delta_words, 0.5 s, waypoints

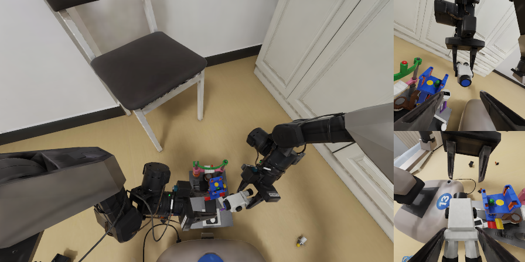R 144 493 53, -43 75 -50, -30 41 86, 46. L 33 482 36, 91 41 1, 24 -52 -82, 60. Camera 823, 0 86 51, 100 0 0

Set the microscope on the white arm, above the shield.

R right 1 down 16 away 1 tipaway 11 ccw 5 tipleft 3 close 18 L left 20 down 83 near 13 tipnear 3 tipleft 1 open 1
